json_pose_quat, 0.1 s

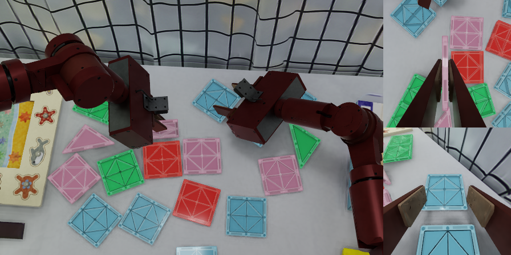R 612 -84 35, 44 63 -64, 82 -57 0, 55. L 535 52 66, 5 -41 -91, -99 -14 1, 6. Camera 149 -34 917, 41 2 -91, 6 -100 0
{"right": {"position": [0.612, -0.084, 0.035], "rotation": [0.196, -0.802, -0.422, -0.375], "gripper": 0.055}, "left": {"position": [0.535, 0.052, 0.066], "rotation": [0.140, 0.739, -0.641, 0.155], "gripper": 0.006}}

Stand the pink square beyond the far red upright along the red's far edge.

{"right": {"position": [0.613, -0.084, 0.035]}, "left": {"position": [0.535, 0.052, 0.064], "rotation": [0.139, 0.738, -0.642, 0.155], "gripper": 0.000}}
